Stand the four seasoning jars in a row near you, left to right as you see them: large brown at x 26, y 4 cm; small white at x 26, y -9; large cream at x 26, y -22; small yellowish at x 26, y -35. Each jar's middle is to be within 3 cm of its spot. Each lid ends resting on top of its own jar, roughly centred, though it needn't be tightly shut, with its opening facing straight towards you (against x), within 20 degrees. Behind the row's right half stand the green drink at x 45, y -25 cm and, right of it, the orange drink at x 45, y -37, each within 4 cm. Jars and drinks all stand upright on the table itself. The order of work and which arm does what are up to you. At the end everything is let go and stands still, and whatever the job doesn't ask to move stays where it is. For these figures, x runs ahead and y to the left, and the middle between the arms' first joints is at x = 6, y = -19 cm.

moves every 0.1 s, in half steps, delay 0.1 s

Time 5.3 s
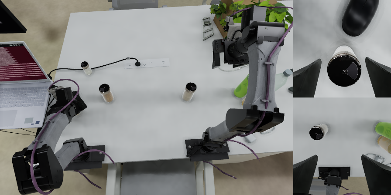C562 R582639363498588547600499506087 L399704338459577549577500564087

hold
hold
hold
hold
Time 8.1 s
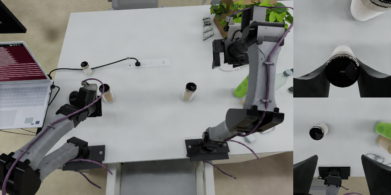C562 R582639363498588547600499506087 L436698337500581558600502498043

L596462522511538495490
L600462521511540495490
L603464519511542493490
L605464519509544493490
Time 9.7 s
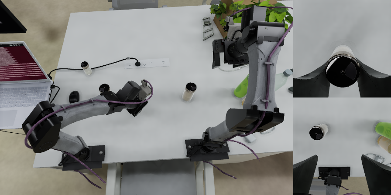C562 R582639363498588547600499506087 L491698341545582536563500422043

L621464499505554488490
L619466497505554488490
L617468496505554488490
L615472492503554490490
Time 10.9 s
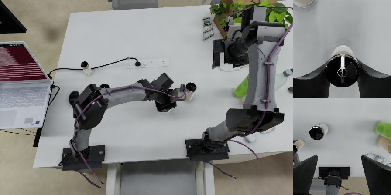C562 R582639363498588547600499506087 L530702343559581501504498400043

L540492484501524490490
L538490486501522488490
L534490487501518490490
L529496489499514492490
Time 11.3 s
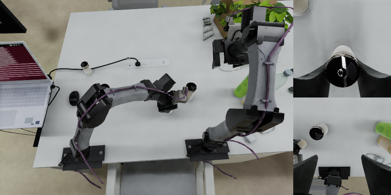C562 R582639363498588547600499506087 L532704342560580497496499400043

L527502489499512492490
L525504489499510494490
L521508488498508496490
L517512488498506498490
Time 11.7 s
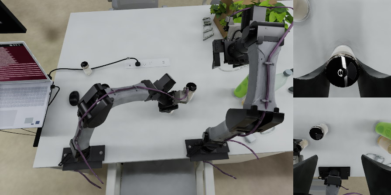C562 R582639363498588547600499506087 L533704342561579496494500400043

L515512488496506498490
L512512485496506500490
L512512485496506500490
L512512485496506500490
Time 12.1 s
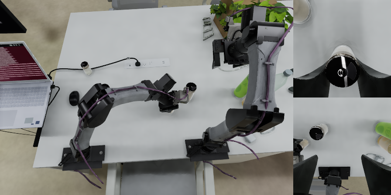C562 R582639363498588547600499506087 L534704342563578496493500400043

L512512485496506500490
L510512485496506500490
L510512485496504500490
L510512485496504502490
L505512487
L503510486
L499510490
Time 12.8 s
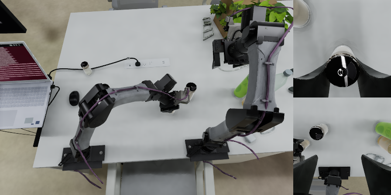C562 R582639363498588547600499506087 L535704342563577495492500400043

L499510490
L499510490
L497510490496502504522
L497510490496502504522
L497510490496502504519
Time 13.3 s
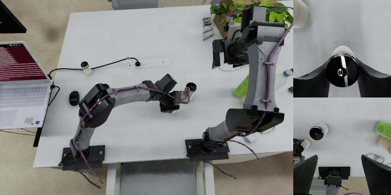C562 R582639363498588547600499506087 L535705341562578494492499400053

L502490500
L505476507505498494500
L503476508505498494500
L503476508505498494500
R510504497 L503474508505498494523
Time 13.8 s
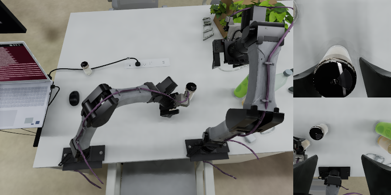C562 R582639363498588547600499506087 L535709340560579491491496400064

R521508494 L501474508505498494523
R529512491 L489448507505498494513
R529512489 L477424508
R526510487 L469404509
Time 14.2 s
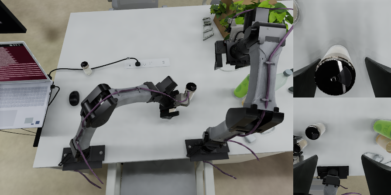C562 R587642363499590545600499504087 L533705339560580491491496401086

R524506486504496502500 L468396513505500494500
R524506486506494503500 L480408522505494492500
R526506487506494503500 L495416530507490489500
R524508486504494502500 L509426529505478488500
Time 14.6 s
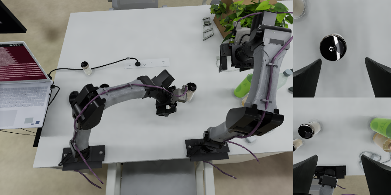C562 R592644361499589545600499504087 L529693339561579493492497400086

R523506488504494502500 L515434532503466488500
R523508488504494502500 L526440541503454488500
R523508488506494503500 L535440546505446488500
R523508488506494503500 L543442549505440488500
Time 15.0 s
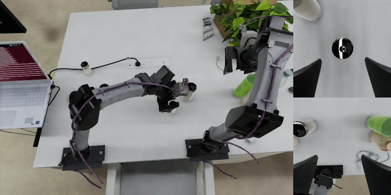C562 R596646359499590544600499504087 L532688343564577501505498400086

R521506488506494503500 L547452545505438488500
R526508487506494501500 L550468544503438490500
R530510487506494501500 L547486547501436492500
R532512485504494500500 L545502549501438494500
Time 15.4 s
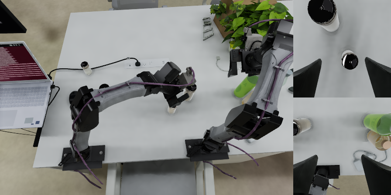C562 R602648357499590545600499504087 L540678348567571521531500405086

R530510487504494502500 L537512546500442498500
R525510491506494503500 L532510542502450498500
R512506497506494503500 L519508532502462498500
R508508497504492502500 L513508528502468500500
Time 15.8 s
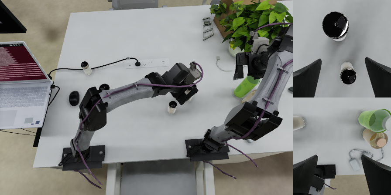C562 R608649355499589545600499504087 L546677353563568537551499414086

R508506499504494502500 L513510528504472500500
R510508497504496504500 L517512526504472500500
R510508497504496504500 L516514522504474502500
R510510497 L514514522502474502500
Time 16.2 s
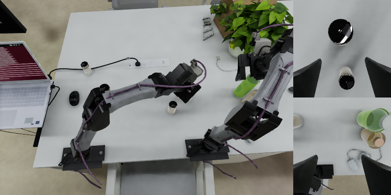C562 R610650354499589546600498505087 L548676355560567544560499420086

R510512499 L514512522504476500500
R508510501 L512514521504478500500
R504508502 L506516519502484502500
R500508504 L504516515502488502500
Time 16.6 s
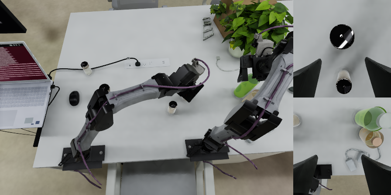C562 R612650353499589546600498505087 L550675356557566549566499425086

R498508504 L501516512502490504500
R498508504 L501516512502492504500
R498506504 L503516512502492504500
R500504502 L503518510502492504500
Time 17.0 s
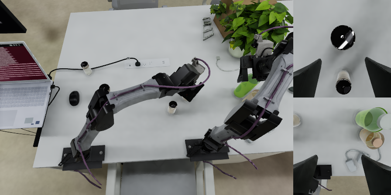C562 R612651354497589546600500507087 L551675357556566551568499427086

L499518508502494504500
L500512504
hold
hold
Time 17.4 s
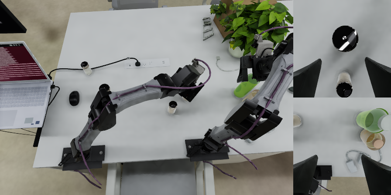C562 R612652354496588547600500507087 L551677358553567552570501429086

hold
hold
L506530501
L508558499
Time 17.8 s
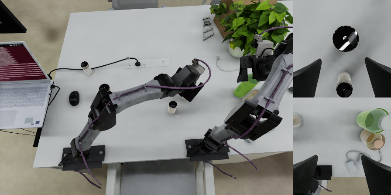C562 R612652354496588547600500507087 L551677359554565553570500429086

L502572496
L493600493493500509500
L494598495495500508500
L492584495495500508500
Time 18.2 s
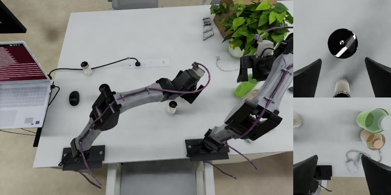C562 R612652354496588547600500507087 L554686359555563554570499429086

L499564506495500508500
L509544513497500506500
L516530520
L516512522
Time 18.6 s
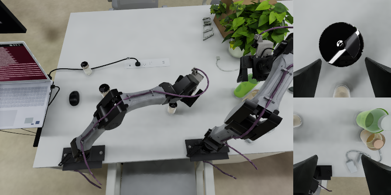C562 R612652354496588547600501507087 L555695360553566553570500429086

L514500522
L512498519
L510502519
L508508517
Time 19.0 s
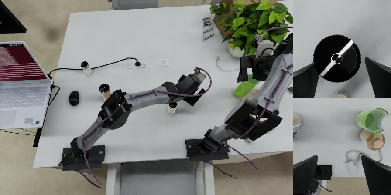C562 R612652354496588547600501507087 L559696362554566553570500429086

L506510517
L502508516
L499504514
L497500514
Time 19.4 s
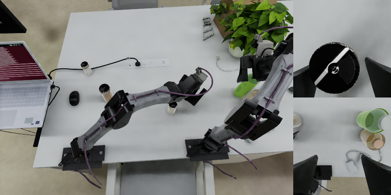C562 R612652354496588547600501507087 L561697363554566553570500429086

L495500512
L493500511
L493502511
L493502511
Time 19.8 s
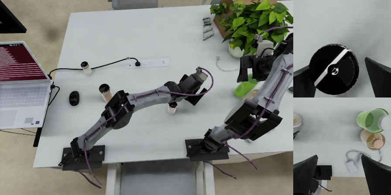C562 R612652354496588547600501507087 L561697363554566553570500429086

L493502509
L495502508
hold
hold
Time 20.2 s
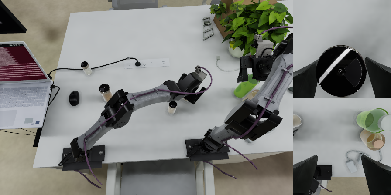C562 R612652354496588547600501507087 L560697365553566553570500429086

hold
hold
hold
L500502498500500500460
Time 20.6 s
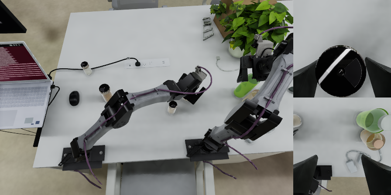C562 R612652354496588547600501507087 L560697364554566552570500428086

L500502498500500500460
L500502498498500500460
L500502498498500500460
L500502498498500500460
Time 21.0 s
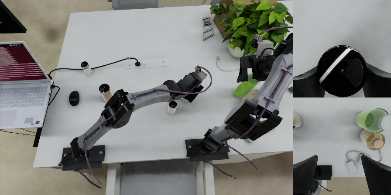C562 R612652354496588547600501507087 L560697364554566552570500428056

L500500498500500500460
L500488500
L498476500500502500490
L494460501500506500490
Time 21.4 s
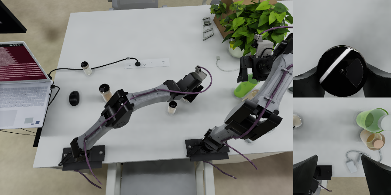C562 R612652354496588547600500507087 L559697364553567552569501428056

L490446503500510498490
L471434509502514496490
L454424513505516494490
L428420514505518494490
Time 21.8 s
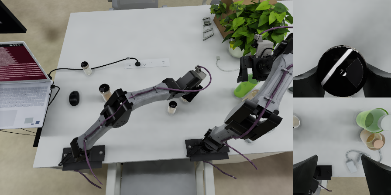C562 R612652354496588547600500507087 L557697364554570547566500425056

L418416517507520491490
L416416517509522489490
L418416513509524487490
L421418502509526487490
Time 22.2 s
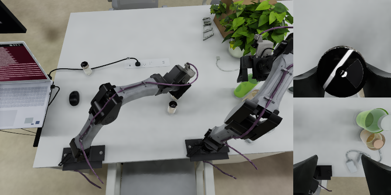C562 R612652354496588547600500507087 L542696367555573542561500420056

L424416492512528485490
L430416480512528483490
L433418473512528483490
L438424461512528485490
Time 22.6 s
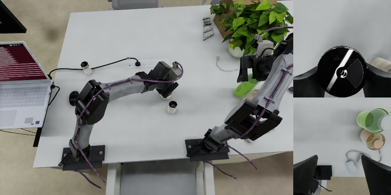C562 R612652354496588547600500507087 L528695367559573535552498415056

L441428453512528485490
L448432444512528485490
L450434438512528485490
L455438431510526485490
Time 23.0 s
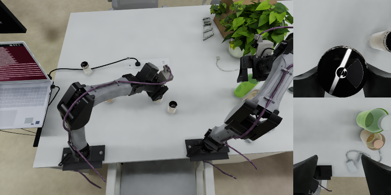C562 R612652354496588547600500507087 L515693358564572527541497409056

L460442427510526485490
L462450425510526485490
L463458428510526485490
L477460447509520487490
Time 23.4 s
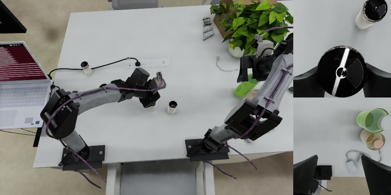C562 R612652354496588547600500507087 L507691346567571519531496405056

L485470454509518487490
L486478458509518487490
L486482460507516489490
L493486471507514489490
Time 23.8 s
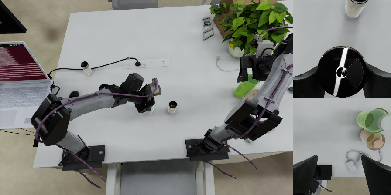C562 R612652354496588547600500507087 L503693341569571515526496403056

L502486480509514487490
L504486482509514487490
L502486484507512489490
L503480486507510489490
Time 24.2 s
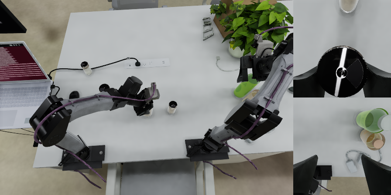C562 R612652354496588547600500507087 L503696339570570513522497402056

L505482490505508488490
L505486490505506488490
L505486492505506490490
L501490490503506492490
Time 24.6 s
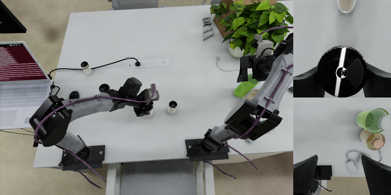C562 R612652354496588547600500507087 L503697339571569513520498402056

L501492492503504492490
L501492492503504492490
L501492490503504494490
L499492490501504494490
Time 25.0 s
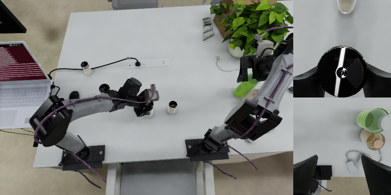C562 R612652354496588547600500507087 L504697339572568514520498402056

L499492490501504494490
L499492490501504494490
L499492490501504494490
L497492490
L497492492
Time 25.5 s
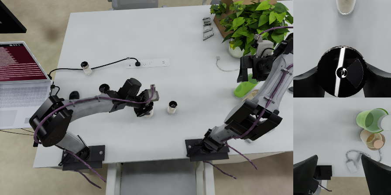C562 R612652354496588547600500507087 L504697339573567513519499402056

L498492496
L500492498
L500492500
L502494502
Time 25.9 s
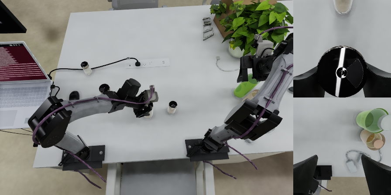C562 R612652354496588547600500507087 L503697337574567512518498402056

L502494502
L502494502
L502494502
L502494502
L502496502
L502496502
L502496502
L502496502
L502498502
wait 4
L502498502502500500521
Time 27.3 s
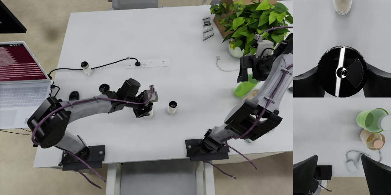C562 R612652354496588547600500507087 L503696337574566512518498402056

L502498502502500500521
L502498502502500500519
L500504502
L500508502
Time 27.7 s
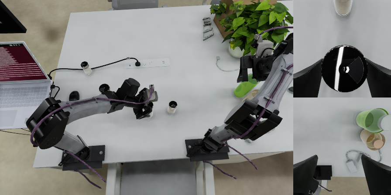C562 R612652354496588547600500507087 L504695338575565513518499402076

L500508502
L500508502
R512502503 L494494499500500502511
R524504505 L488482499500500502511
R531506507 L476456497500500502506
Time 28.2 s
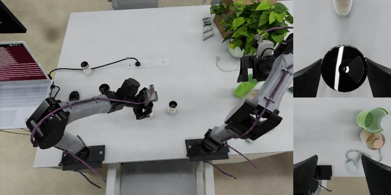C562 R613652354496589546600501506087 L503695337574566512518498402083

R535502512 L470428501
R535496516506496497500 L467408505507500495500
R536490518508496497500 L468406503507502493500
R534488518510496497500 L456424501504504496500
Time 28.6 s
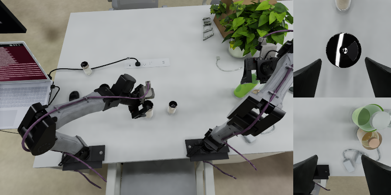C562 R619656354496590544600502504087 L497684336572568513520497402086

R534488520510496497500 L447438502502504500500
R536490520510494497500 L437450503502504504500
R540490522510494497500 L433454505503506506500
R548492523510494497500 L429460508505508507500
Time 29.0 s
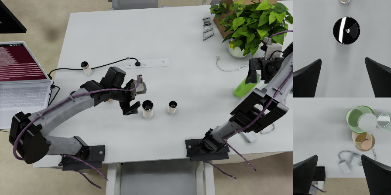C562 R625657355497589545600502504087 L487677336569571512522496402086

R550492523510494497500 L430466511505510507500
R536490520510494497500 L453476507506510503500
R526488519508494497500 L461480506508510501500
R520484518510494497500 L464484502506510503500
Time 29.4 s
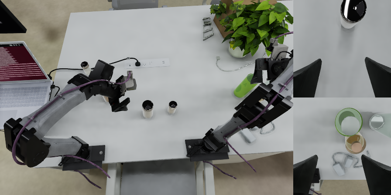C562 R632659356496589545600502504087 L476674338565575512522496402086

R520484518510496497500 L461484504504508502500
R517486514508496497500 L469484505504508500500
R514486516508496497500 L475488503504506500500
R512484515508496497500 L480490500502506500500
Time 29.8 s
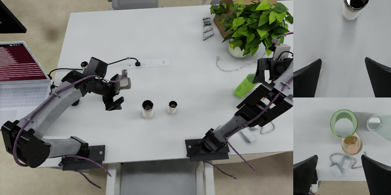C562 R634659357496589546600502505087 L469672339563577511521498402086

R512484515508496497500 L482492498502506498500
R511484513508498499500 L484490500
R511484513508498499500 L484490498500506498500
R511484513508498499500 L486490499
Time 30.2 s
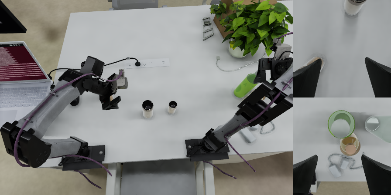C562 R636660358496589546600502505087 L466672339562578511520498402086

R509484513506496497500 L492490499502504498500
R505484513506496497500 L496494498
R503484512506496497500 L498496496
R503484510506496499500 L498496496
